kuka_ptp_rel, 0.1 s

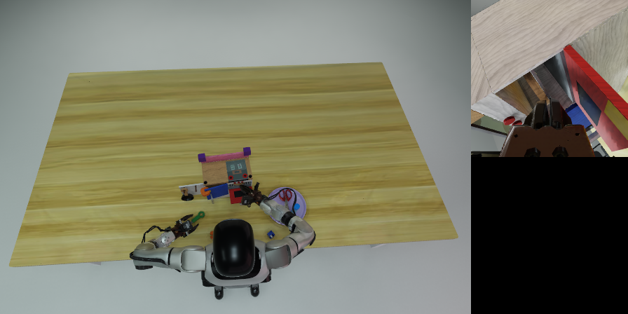R joints -31 -47 61 10 -8 -13 -7, 335 -40 142, 67 70 -25, -52 19 -84, 0. L joints -17 78 -83 14 -29 -46 2, 203 183 88, 58 -64 -51, 81 48 32, 41. Camera -110 -7 1299, 46 -1 -89, -4 -100 -1

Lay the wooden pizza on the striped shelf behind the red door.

R: PTP_REL {A1 1.52, A2 -1.34, A3 0.13, A4 -3.00, A5 -0.39, A6 1.28, A7 -0.77}
L: PTP_REL {A1 -0.38, A2 -2.26, A3 -0.16, A4 4.22, A5 -5.96, A6 1.34, A7 -6.89}
L: GRIP(35.6)
